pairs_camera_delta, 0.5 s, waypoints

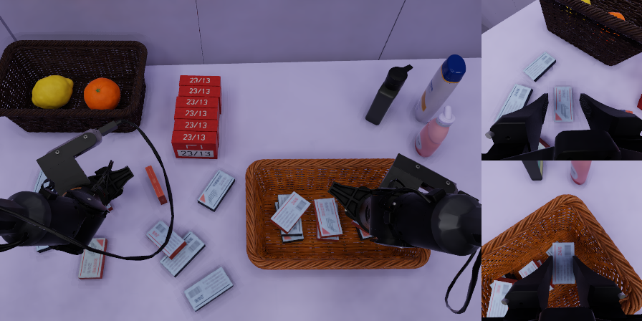R 225 86 663, 18 8 98, 85 50 -19, 33. L -277 55 695, -34 -6 94, 81 -52 27, 58. Camera 685, 0 -47 -88

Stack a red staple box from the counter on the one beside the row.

R: position x=-26 y=-48 z=-28 rotation rx=+5.9 ry=-3.3 rz=-3.0 grip=-1 | L: position x=+0 y=+13 z=+23 rotation rx=-0.9 ry=-0.1 rz=-0.3 grip=-5
